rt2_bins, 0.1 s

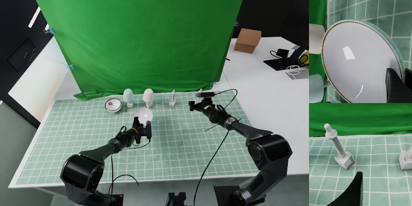R 486 -183 150, 82 18 -54, 12 -98 -14, 81. L 371 147 88, 69 -25 -68, -71 -4 -70, 11. Camera -84 70 855, 64 0 -77, -3 -100 -2

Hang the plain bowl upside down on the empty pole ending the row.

0 121 135 133 133 133 132 29 125 122 133 119 123 128 247
